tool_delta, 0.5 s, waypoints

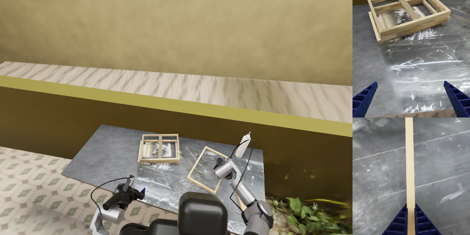R 372 1186 607, 24 88 40, 86 1 -52, 11. L -212 1091 479, 29 56 77, 93 1 -36, 103. Camera 1245, 2 71 70, 100 -3 0

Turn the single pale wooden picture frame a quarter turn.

R430486465468500560489
